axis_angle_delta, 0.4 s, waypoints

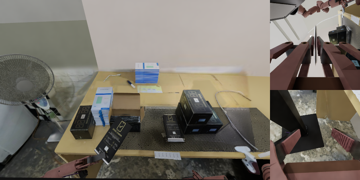R 167 -223 -23, 10 65 -75, 99 -16 -1, 80. L 249 139 161, 16 -90 41, 39 -32 -86, 7. Base. Camera 58 0 688, 76 1 -65, 1 -100 -1

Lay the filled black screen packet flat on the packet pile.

right position: -0.2 -0.1 -0.2; rotation: 0.00 0.69 -0.72 0.6; gripper: 8.1
left position: 0.1 0.1 -0.1; rotation: -0.71 0.51 0.49 0.3; gripper: 0.0
base: 0.0 -0.4 0.0
